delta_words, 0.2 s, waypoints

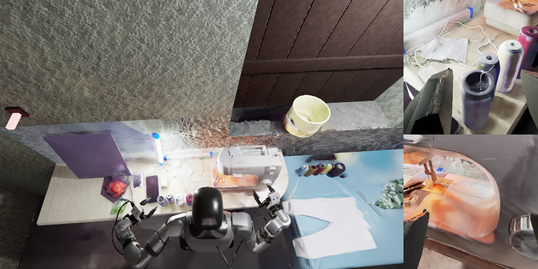R 320 1012 262, -38 26 89, 92 4 38, 80. L -242 1051 197, 68 24 69, 71 -1 -70, 52. Camera 1217, 1 86 50, 100 -1 0

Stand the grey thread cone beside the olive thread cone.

R right 0 tipaway 0 L left 2 up 4 away 2 tipaway 0 close 1
